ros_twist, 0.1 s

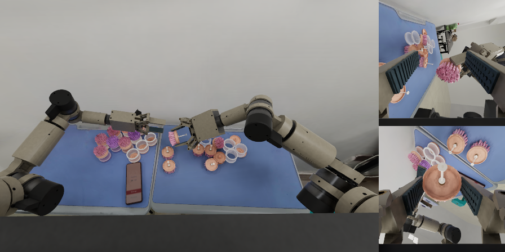R 437 43 176, 13 74 -66, -84 -27 -47, 50. L 486 96 175, 0 -97 -23, -19 -23 95, 65. Base. Head 0 53. Camera 78 0 721, 60 -1 -80, -1 -100 0

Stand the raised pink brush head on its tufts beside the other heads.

right_twist: {linear: {x: -0.037, y: 0.007, z: -0.032}, angular: {x: -0.18, y: -0.51, z: 0.44}}
right_gripper: {position: 0.035}
left_twist: {linear: {x: 0.015, y: 0.027, z: -0.035}, angular: {x: 0.40, y: -0.25, z: -0.19}}
left_gripper: {position: 0.065}
cmd_vel: {linear: {x: 0.000, y: 0.000}, angular: {z: 0.00}}
head: {pan: 0.00, tilt: 0.00}
